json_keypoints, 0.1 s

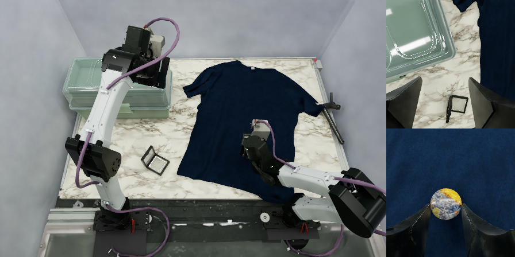R 279 -178 57, 88 -1 -48, -2 -100 -3, 42. L 412 170 280, 58 -24 -78, -32 -94 4, 60. Camera -155 38 961, 49 0 -87, -1 -100 -1
{"right": {"points": [173.3, -176.9, 115.3, 279.3, -146.8, 58.5, 277.8, -208.4, 56.5]}, "left": {"points": [341.5, 198.5, 373.6, 398.6, 132.3, 282.1, 424.5, 207.9, 278.5]}}

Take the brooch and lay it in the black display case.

{"right": {"points": [164.9, -148.7, 140.0, 275.7, -126.4, 91.1, 272.9, -182.1, 91.2]}, "left": {"points": [323.5, 158.4, 376.7, 383.4, 100.5, 281.6, 400.6, 178.2, 278.4]}}
